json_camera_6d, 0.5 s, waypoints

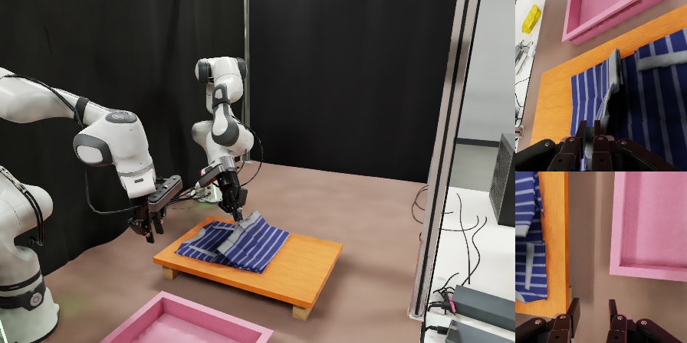R -286 174 1072, 9 86 49, -42 48 -77, 35. L -68 158 1335, 27 86 -43, -71 48 51, 11. Camera 768, 0 -95 -32
{"right": {"position": [-0.286, 0.174, 1.072], "rotation": [0.903, 0.140, -0.405, -0.420, 0.482, -0.769], "gripper": 0.035}, "left": {"position": [-0.068, 0.158, 1.335], "rotation": [-0.647, -0.167, -0.744, -0.713, 0.478, 0.513], "gripper": 0.011}}

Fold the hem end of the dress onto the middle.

{"right": {"position": [-0.286, 0.173, 1.073], "rotation": [0.904, 0.142, -0.404, -0.419, 0.484, -0.768], "gripper": 0.034}, "left": {"position": [-0.089, 0.197, 1.348], "rotation": [-0.667, -0.155, -0.729, -0.682, 0.521, 0.514], "gripper": 0.034}}
